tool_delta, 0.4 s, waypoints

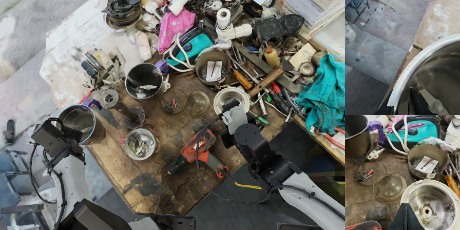R 39 712 184, -39 51 77, 88 -3 47, 0. L -500 753 130, -58 75 32, 38 -9 92, 13. Camera 937, -16 95 25, 99 17 0

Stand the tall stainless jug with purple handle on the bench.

R523512477498508505500 L476492523504494501487
